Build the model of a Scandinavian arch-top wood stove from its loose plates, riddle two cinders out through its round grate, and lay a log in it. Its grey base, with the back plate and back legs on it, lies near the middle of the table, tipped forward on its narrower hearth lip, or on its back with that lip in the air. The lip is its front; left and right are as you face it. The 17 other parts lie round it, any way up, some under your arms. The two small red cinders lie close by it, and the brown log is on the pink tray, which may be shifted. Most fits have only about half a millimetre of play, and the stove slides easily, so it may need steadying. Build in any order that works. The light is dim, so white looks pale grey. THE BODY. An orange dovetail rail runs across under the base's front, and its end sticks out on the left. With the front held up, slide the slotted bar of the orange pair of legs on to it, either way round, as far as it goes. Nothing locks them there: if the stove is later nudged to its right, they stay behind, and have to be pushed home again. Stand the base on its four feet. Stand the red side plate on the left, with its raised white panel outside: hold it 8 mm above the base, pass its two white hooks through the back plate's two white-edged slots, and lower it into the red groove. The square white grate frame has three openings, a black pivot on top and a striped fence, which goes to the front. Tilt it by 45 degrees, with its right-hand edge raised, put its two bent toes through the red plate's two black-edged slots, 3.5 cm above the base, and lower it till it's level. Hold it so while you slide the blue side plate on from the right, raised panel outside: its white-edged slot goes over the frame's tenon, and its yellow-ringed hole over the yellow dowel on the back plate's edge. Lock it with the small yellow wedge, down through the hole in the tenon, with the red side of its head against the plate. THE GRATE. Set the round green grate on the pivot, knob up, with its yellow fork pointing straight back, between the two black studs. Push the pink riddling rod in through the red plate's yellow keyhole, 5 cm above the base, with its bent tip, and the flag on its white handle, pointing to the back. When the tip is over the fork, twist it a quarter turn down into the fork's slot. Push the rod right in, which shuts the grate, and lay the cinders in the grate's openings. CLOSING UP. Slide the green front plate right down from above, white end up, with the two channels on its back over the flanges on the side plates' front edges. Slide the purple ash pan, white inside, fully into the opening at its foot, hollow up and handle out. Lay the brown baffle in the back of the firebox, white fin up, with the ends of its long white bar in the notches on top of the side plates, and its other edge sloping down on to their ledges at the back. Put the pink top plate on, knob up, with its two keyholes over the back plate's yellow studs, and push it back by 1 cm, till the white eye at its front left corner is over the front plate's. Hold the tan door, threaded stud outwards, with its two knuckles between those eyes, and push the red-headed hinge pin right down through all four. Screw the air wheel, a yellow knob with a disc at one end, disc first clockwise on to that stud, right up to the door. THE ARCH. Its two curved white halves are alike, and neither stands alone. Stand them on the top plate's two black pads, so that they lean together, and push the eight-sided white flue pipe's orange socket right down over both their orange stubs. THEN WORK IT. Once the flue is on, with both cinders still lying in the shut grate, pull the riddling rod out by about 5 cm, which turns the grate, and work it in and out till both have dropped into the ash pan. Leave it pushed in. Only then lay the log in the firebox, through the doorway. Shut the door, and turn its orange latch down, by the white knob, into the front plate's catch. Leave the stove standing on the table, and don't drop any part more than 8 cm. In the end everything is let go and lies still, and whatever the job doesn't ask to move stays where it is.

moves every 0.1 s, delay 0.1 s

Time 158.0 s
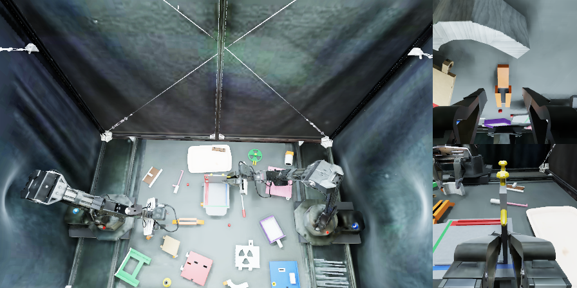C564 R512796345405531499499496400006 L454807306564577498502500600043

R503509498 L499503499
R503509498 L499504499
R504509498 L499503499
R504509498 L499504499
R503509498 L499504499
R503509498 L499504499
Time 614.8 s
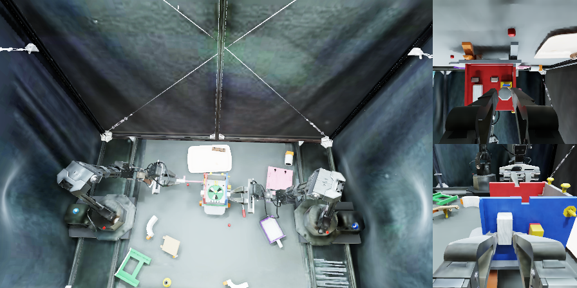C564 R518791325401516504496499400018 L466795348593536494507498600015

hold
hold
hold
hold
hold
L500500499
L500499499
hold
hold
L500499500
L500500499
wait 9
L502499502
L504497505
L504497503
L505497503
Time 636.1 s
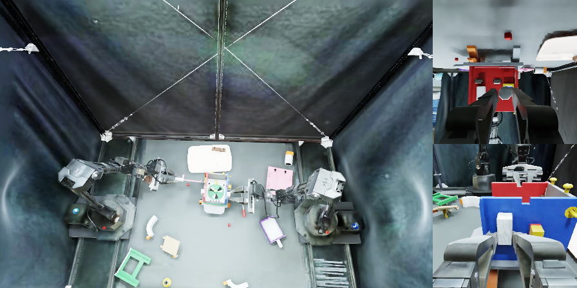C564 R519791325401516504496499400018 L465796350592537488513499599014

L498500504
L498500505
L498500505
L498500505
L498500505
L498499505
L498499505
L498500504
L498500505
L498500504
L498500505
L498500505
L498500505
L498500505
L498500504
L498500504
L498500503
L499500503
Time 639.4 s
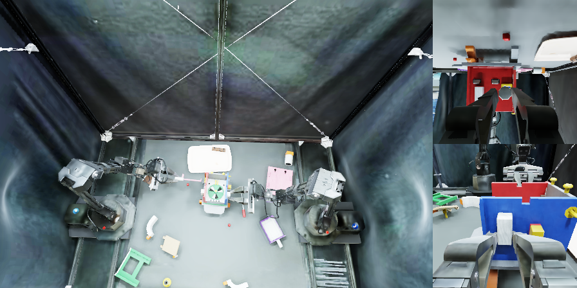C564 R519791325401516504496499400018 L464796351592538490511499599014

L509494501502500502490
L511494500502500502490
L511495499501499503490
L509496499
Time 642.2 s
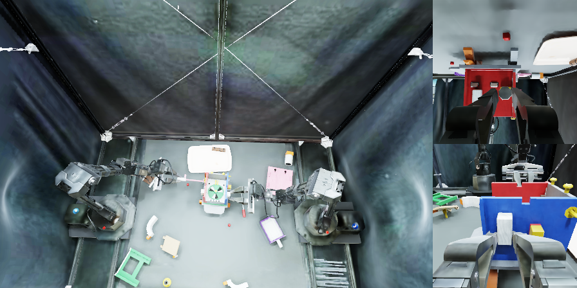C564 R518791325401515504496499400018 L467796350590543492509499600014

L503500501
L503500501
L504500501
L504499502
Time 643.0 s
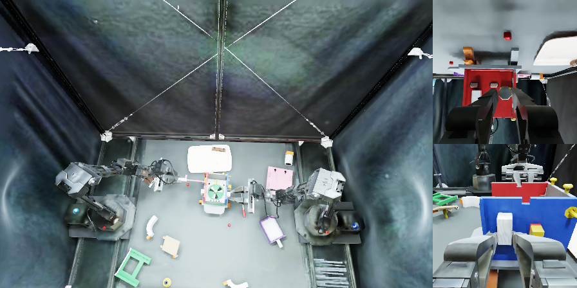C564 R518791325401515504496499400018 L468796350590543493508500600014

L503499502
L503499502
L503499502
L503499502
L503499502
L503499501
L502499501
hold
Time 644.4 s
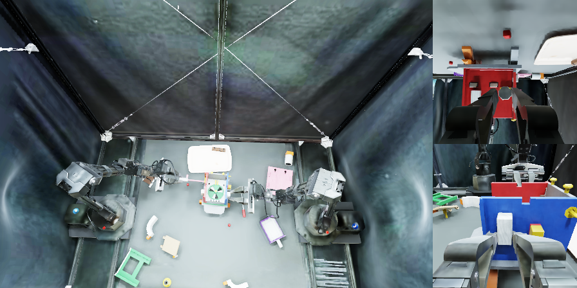C564 R518791325401515504496499400018 L470796350590543492509499600014

L506499500
L506500500
L506499500
L505500500
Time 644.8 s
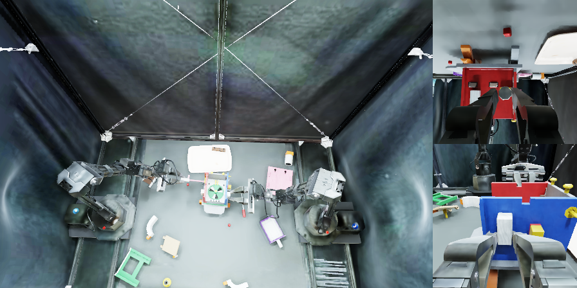C564 R518791325401515504496499400018 L472796350590543492509499600014

L503500501
hold
hold
hold
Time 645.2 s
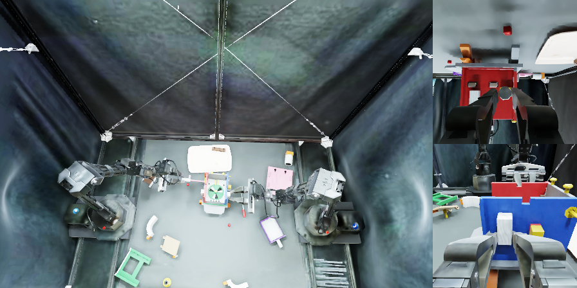C564 R518791325401515504496499400018 L473796350590543492509499600014

hold
L502499501
L504499500
L504499500
L505500500
L505500500
L505500500
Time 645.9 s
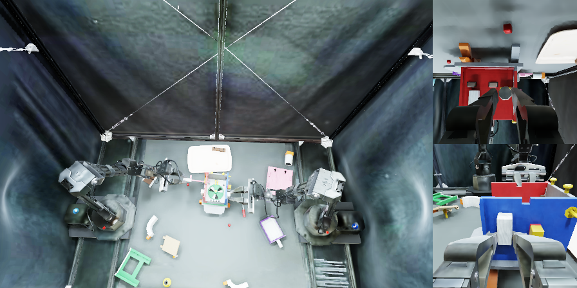C564 R518791325401515504496499400018 L474796350590543492509499600014

L504500500
L505500500
L503500501
hold
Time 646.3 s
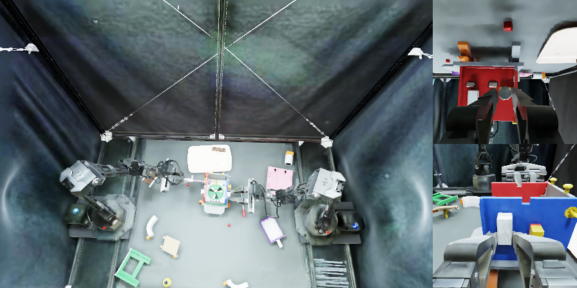C564 R518791325401515504496499400018 L476796349590543492509499600014

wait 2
L503499500
L507499500
L509500500
L510500500
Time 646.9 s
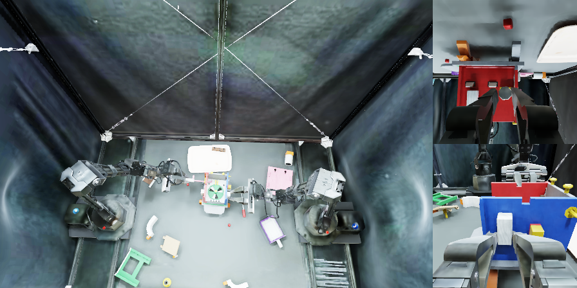C564 R518791325401515504496499400018 L477796349590543492509499600014

L506500500
L506499500
L507500500
L506500500
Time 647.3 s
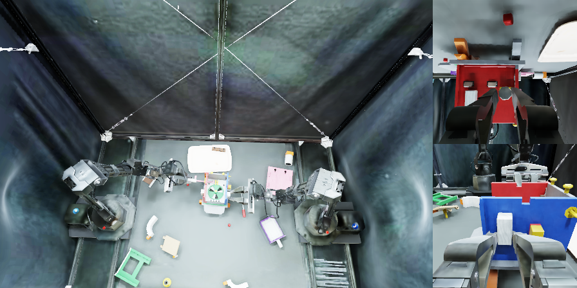C564 R518791325401515504496499400018 L480796349590543492509499600014

L506500500
L507499500
L507499500
L504500500
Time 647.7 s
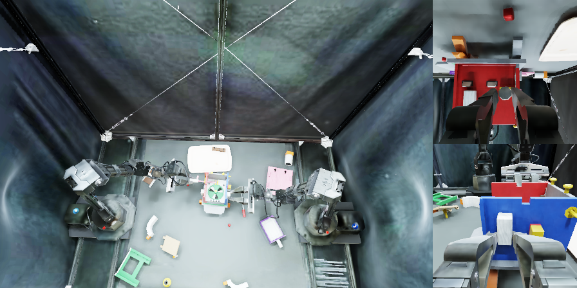C564 R518791325401515504496499400018 L482796349590543492509499600014

hold
hold
hold
hold
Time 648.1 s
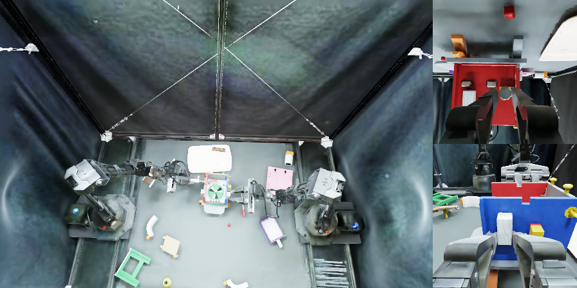C564 R518791325401515504496499400018 L483796349590543492509500600014

L500500501492500501490
L500500500484500501490
L499500500479500502490
L498500500479501502490
L498500499479501502490
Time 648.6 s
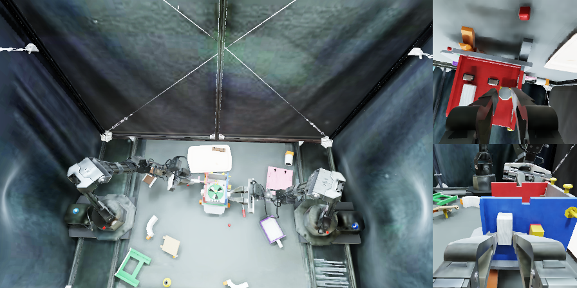C564 R518791325401515504496499400018 L483797348589542484508520598014

L498500500479501501490
L498500499479501501490
L498500499478501501490
L498500500479501502490
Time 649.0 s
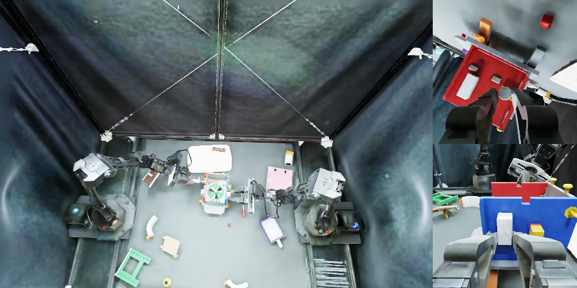C564 R518791325401515504496499400018 L483797347589538473507547588014

L498499500479501502490
L498500500479501502490
L497500500478501502490
L497500500478501502490
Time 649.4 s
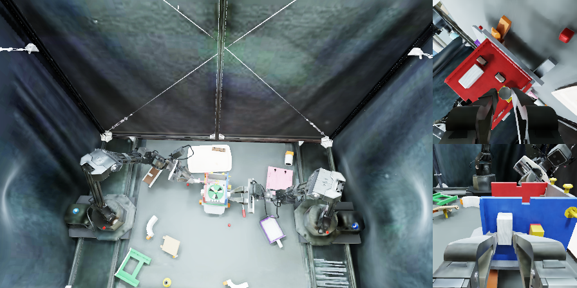C564 R518791325401515504496499400018 L483797346588531463506570571014

L498499500479501501490
L497499500479500501490
L498499500478500501490
L498499500478500502490
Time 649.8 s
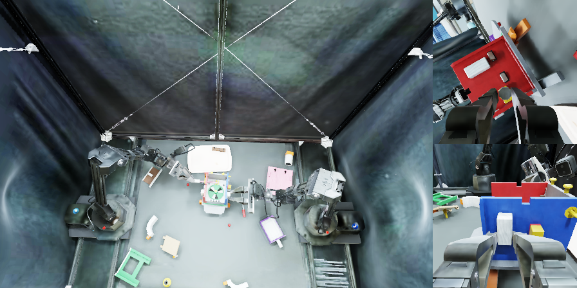C564 R518791325401515504496499400018 L483797345587521455504587549014

L498499501479500502490
L497500500479501502490
L497499500478501501490
L497499500478500501490
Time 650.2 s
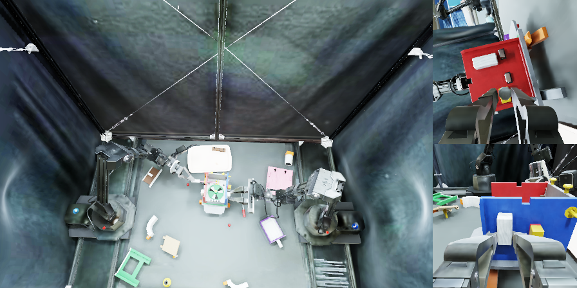C564 R518791325401515504496499400018 L483797345586508450501598519014

L497500500478500502490
L497499500487500501490
L497499500495500500490
L498499501
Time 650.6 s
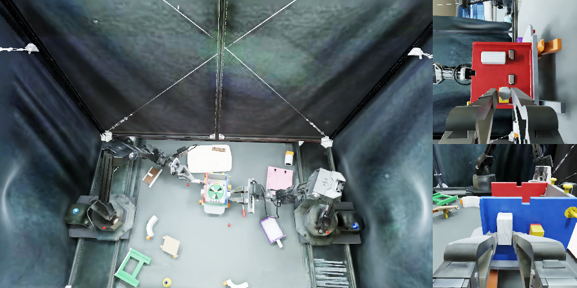C564 R518791325401515504496499400018 L483797344586500449500600500014

L498499501
L497499501
L497500500
L497499500
L497499500
L497500500
L497499500
L497499500
L497500500
L497499500
L501499499
L506499497501501500490
L508499498
L510499498
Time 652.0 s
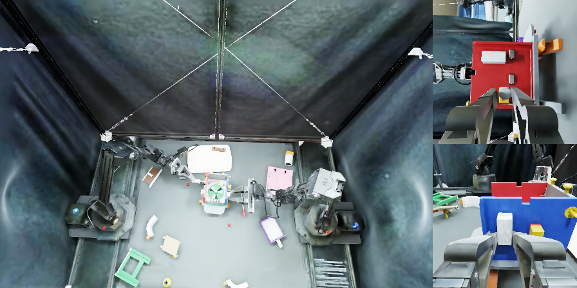C564 R518791325401515504496499400018 L484797344586500449500600500014

L510499498
L509499498
L506499498
L506498499
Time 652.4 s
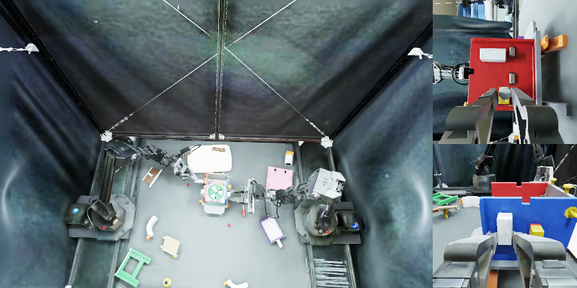C564 R518791325401515504496499400018 L487797344586500449500600500014

L507499498
L506499498
L505499498
L504498498
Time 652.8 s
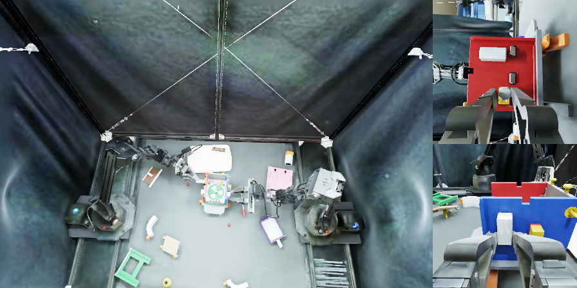C564 R518791325401515504496499400018 L488797344586500449500600499014

L504498499
L503497500
L504497501
L503498500
L503498500
L503497501
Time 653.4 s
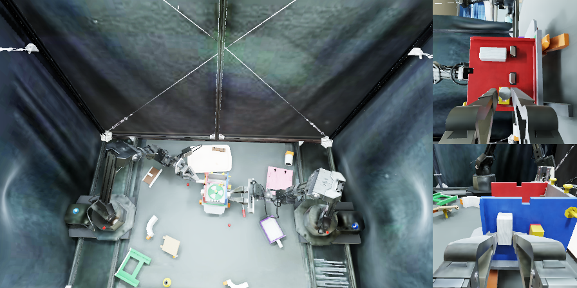C564 R518791325401515504496499400018 L488797344586500448500600499014

L503498500
L503498500
L503497501
L503498501
L503498500
L503498500
L503498500
L503498500
L503498500
L502499500
L501501500
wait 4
L500501500501500500518
L501501500500500500518
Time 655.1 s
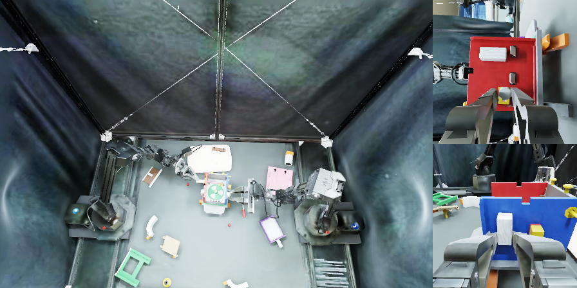C564 R518791325401515504496499400018 L489797344586500449500600499017

L501500500500500500514
hold
L499498500
L499498500
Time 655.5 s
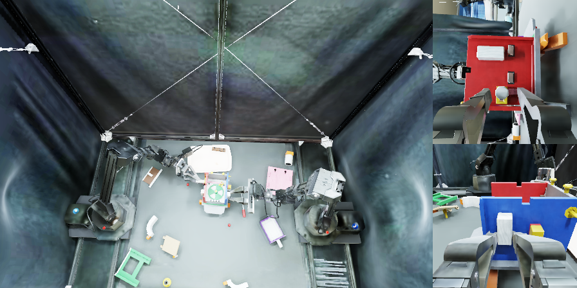C564 R518791325401515504496499400018 L489798344586500449500600499031

L499498500
L499498500
L499498500
L499498500
L499498500
L499498500
L499498500
L499498500
L499498500
R500500500500500500514 L499498500
R500500500500500500512
R500500500500500500510
L499498500
hold
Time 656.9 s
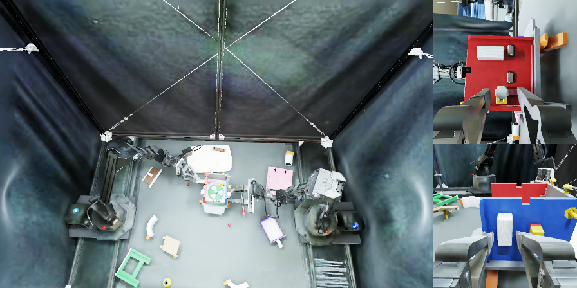C564 R518791325401515504496499400028 L489797344586500449500600499031

hold
L499498500
L500498500
hold
L500498500
hold
L500498500
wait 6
R506499500 L494500503
R511498499 L489500505
R520496500 L482500510500500500506
R527495501 L477501514500499500506
R531494506504504494500 L482503512499493506500
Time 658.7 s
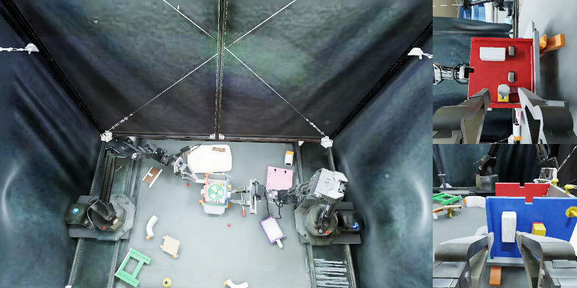C564 R522790324401515502498499400029 L485797345585500448500600500035

R533494508507507487500 L488505507498486512500
R534494510509510482500 L493505503498482516500
R536495512510512479500 L495506502498480517500
R537495512508512478500 L497507501498479518500
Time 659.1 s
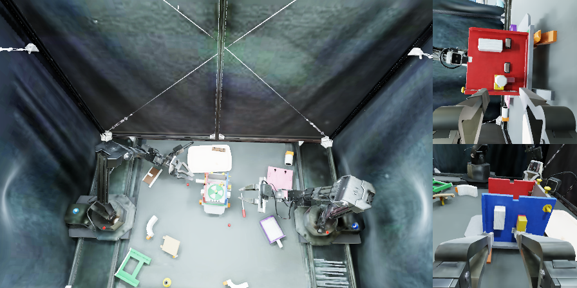C564 R532787327405529512490509401029 L481798348592511462487599497036

R538495510505512478500 L497507500499479518500
R539496511501513477500 L498508498499480518500
R538495510498514477500 L497510498498480519500
R534493511494514478500 L496511498497479519509
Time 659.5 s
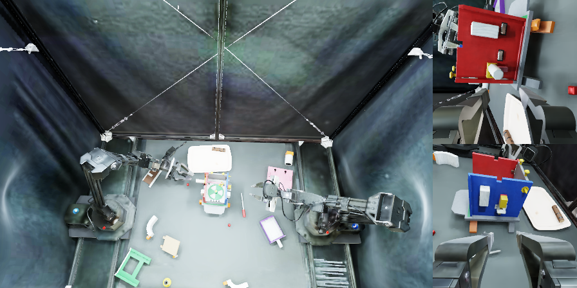C564 R545785331419552527480519404029 L480799350594530486468594490036

R531492511492513478500 L495512498497479518509
R527493508489512479500 L495513497496479518505
R525494508488513479500 L494513498495479518500
R523494508487513480500 L494513498494478517500
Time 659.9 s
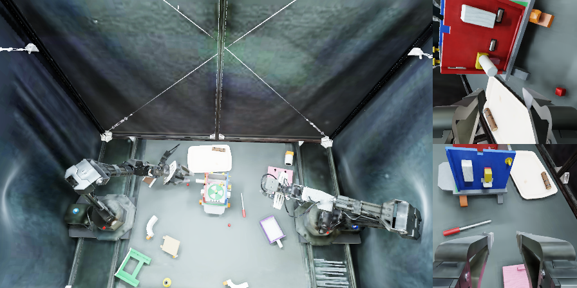C564 R556783334443576531471517406029 L479801350585551511453584475045

R522494509486512480500 L493514498493478517500
R521495509485512480500 L493514497490478516500
R520495508485512480500 L493514497489478515500
R518495507484511481500 L496511499490479514500
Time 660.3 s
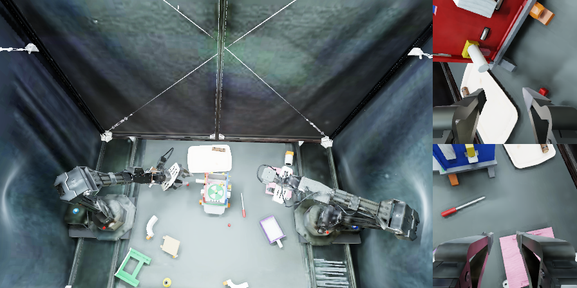C564 R564781336467591523461509408029 L476804349570567525448571453045

R517496506484511481500 L498509499489479513500
R514496506485510484500 L497509499488479513500
R512496505487508487500 L497509499488479513500
R509497504489506490500 L498508499487479513500
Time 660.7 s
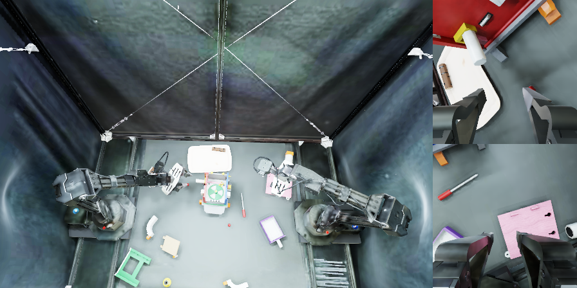C564 R569779337488599509453502412029 L475805348552580531455556431045

R507498504491505491500 L498510499487479513500
R505499504493504493500 L497510498486479513500
R504498503495504495500 L497511497486480513500
R502499503497503497500 L497510497485480512500
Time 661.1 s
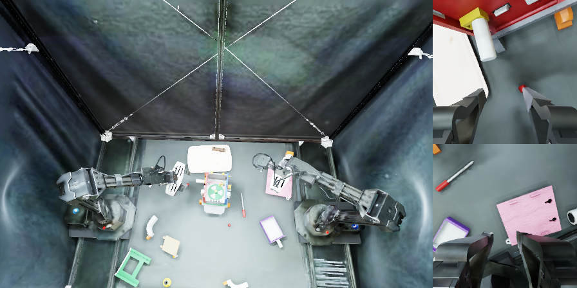C564 R571779338496600501450499414029 L474806348535589529467541415045

R501500503 L497511497485480512500
R500500503 L498510497485479512492
R500500503 L497509498484479513492
R500500503 L497508499486483511495
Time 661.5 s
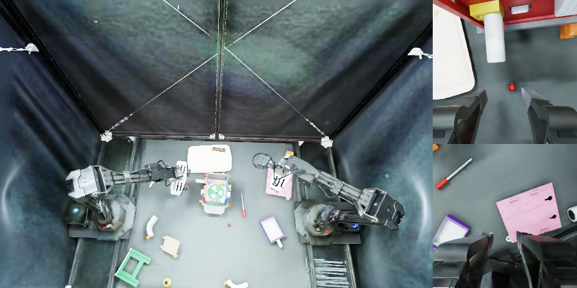C564 R572779338498600500449499414029 L474808346516597517488519403038

R500500502 L496508501488485510500
L496508501490488508500
L497507501491489507500
L497506501493492506500
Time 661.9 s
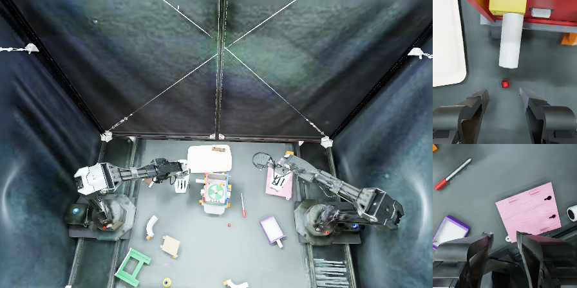C564 R572779338498600500448499414029 L474808345507599508500508400037

L498506502494493505500
L499505502497496504500
L498506503498497503500
L498505502499499503500
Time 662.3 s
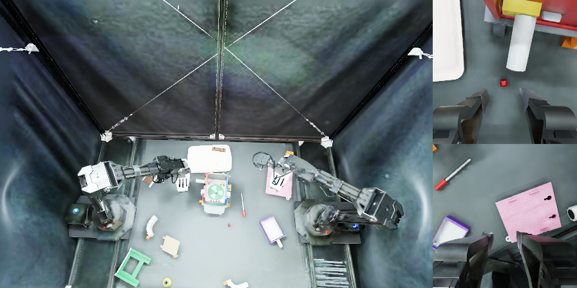C564 R572779338498600500448499415029 L474808345504600503505503400037

L498506502499499503500
L498505502
L498505502
L498505502
L499505502
L499505502
L499505502
L498505502
L498505502
L498505502
L496514501499499503500
L495520500499499503500
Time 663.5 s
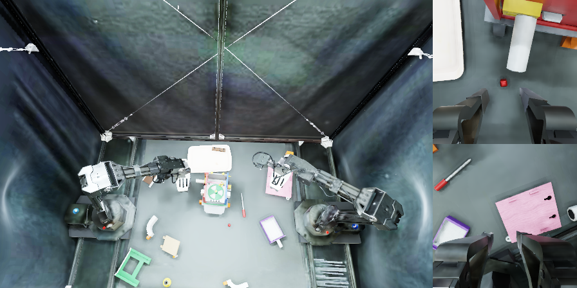C564 R571779338498600499448498415029 L474809345504600503506502400037

L494523500499499503500
L493522499498499504500
L493521499498499504500
L493517500498499504500
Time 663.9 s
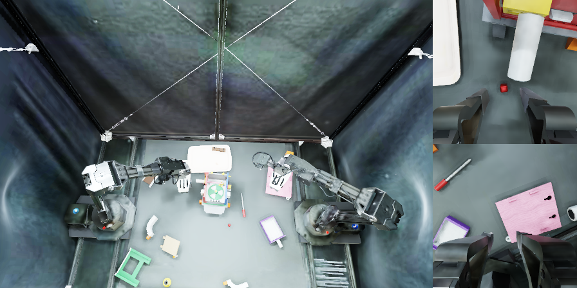C564 R571779338498600499448498415029 L474813345504600503506502400037

L493516500499499503500
L493516500499499503500
L493517499499499503500
L493514500498499504500
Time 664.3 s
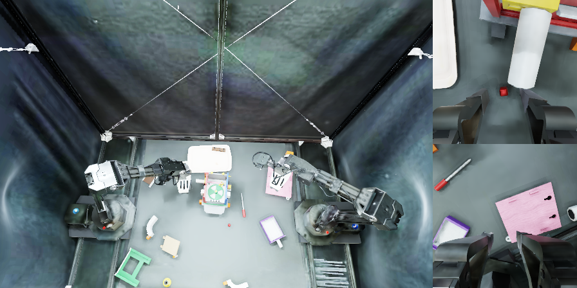C564 R571779338498600499448498415029 L474816345505600503506503400037

L493511500498499504500
L493509500499499504500
L496506501
L498505502499499502500
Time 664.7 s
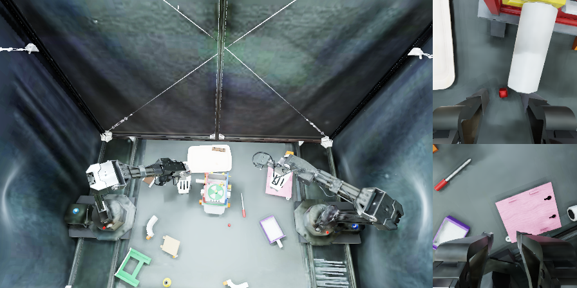C564 R571779338498600499448498415029 L474817345504600502506502400037

L498505501
L499505502
L498505502
L498505502
L497505502
L498505502
L498505502
L498505502
L498505502
L498505502
L498505502
L498505502
L498504501
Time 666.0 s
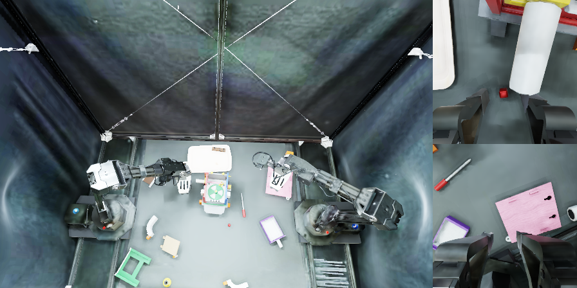C564 R571779338498600499448499415029 L474817345503600502507502400037

L498503501
hold
hold
hold
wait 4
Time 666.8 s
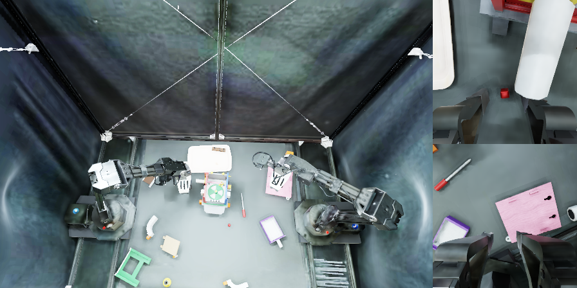C564 R571779338498600499448499415029 L473818346502600502507501400037

L500500499500500500462
L500499500500500500462
L500500499500500500477
L500500500500500500490
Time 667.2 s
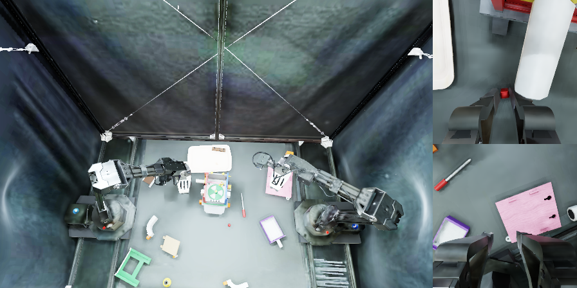C564 R571779338498600499448499415029 L473818346502600501507501400011

L500499500500500500490
L500500500500500500490
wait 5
L500493500
L501485500
L500469500
L501456500
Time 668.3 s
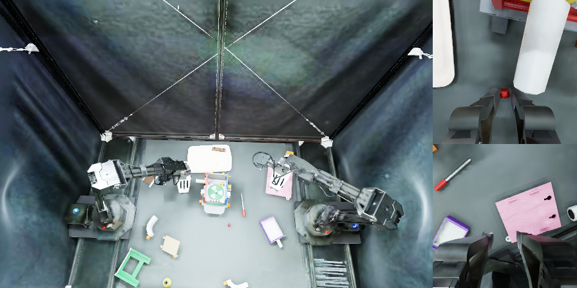C564 R571779338498600499448499415029 L473815345501600501507501400011

L501439501
L501427501
L501421499
L501421498
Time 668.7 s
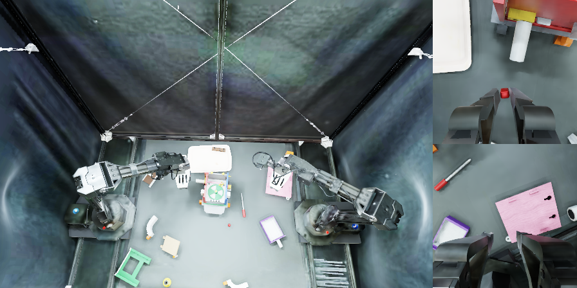C564 R571779338498600499448499415029 L473796346501600501507501400011

L508432495501501499490
L515442490500503499490
L515463488499512499490
L513479488498521499490
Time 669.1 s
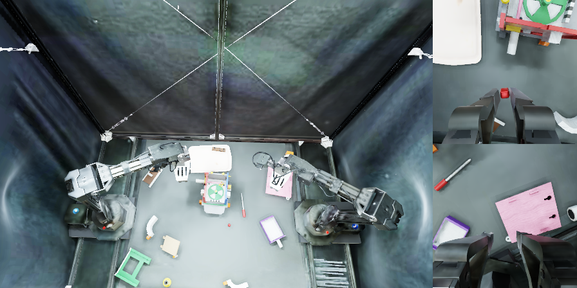C564 R571779338498600499448499415029 L476772345502600501502501400011

L510490491498526499490
L510493492498526499490
L511494491498526499490
L512495489497527499490
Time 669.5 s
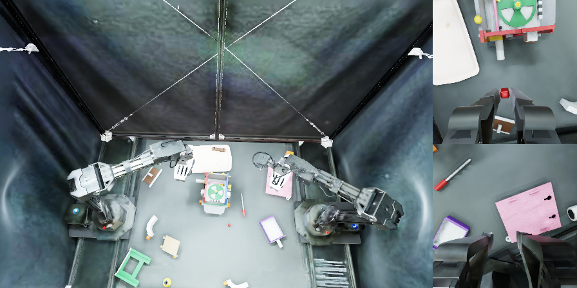C564 R571779338498600499448499415029 L478769343503600498471499404011

L513496489498527499490
L513496490498527499490
L513496489498527498490
L513496489497527498490
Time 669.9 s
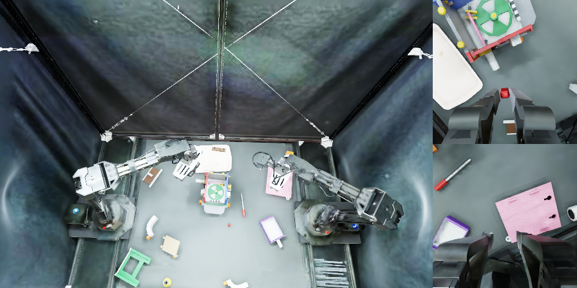C564 R571779338498600499448499415029 L481768341504600495444497417011

L514497489497526499490
L515498488498526499490
L515499488498527499490
L515499487498527498490
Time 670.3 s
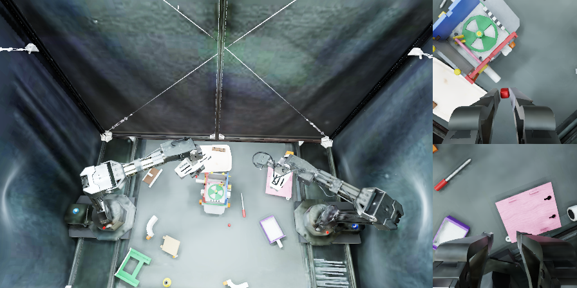C564 R571779338498600500448499415029 L485767338503599490418496443011

L515499487498527498490
L515498488498527498490
L515499489498527499490
L514499488498527499490
